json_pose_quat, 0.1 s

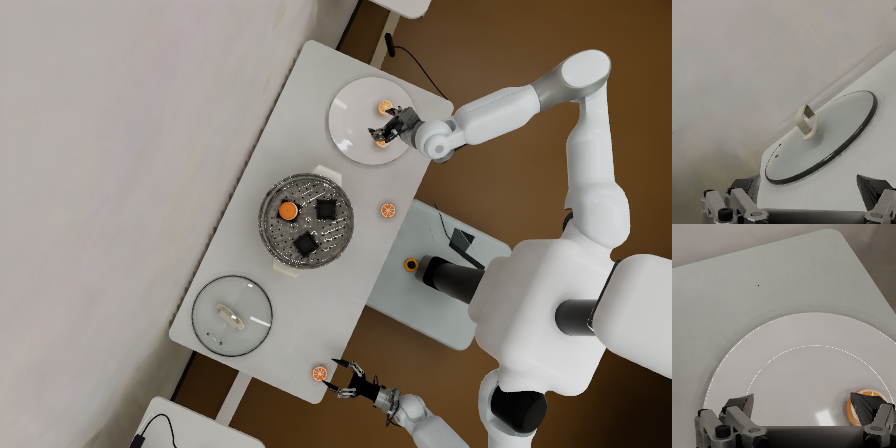R 554 -324 187, 53 -17 -83, -29 -96 1, 80. L 326 469 107, 99 6 -15, -5 -79 -61, 80. Camera 511 78 1466, 1 -4 -100, -89 -45 1
{"right": {"position": [0.554, -0.324, 0.187], "rotation": [0.049, 0.946, -0.138, 0.288], "gripper": 0.080}, "left": {"position": [0.326, 0.469, 0.107], "rotation": [0.229, -0.726, 0.225, -0.608], "gripper": 0.080}}

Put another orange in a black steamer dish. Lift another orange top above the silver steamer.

{"right": {"position": [0.545, -0.345, 0.166], "rotation": [0.056, 0.942, -0.161, 0.288]}, "left": {"position": [0.316, 0.476, 0.098], "rotation": [0.199, -0.757, 0.170, -0.598]}}
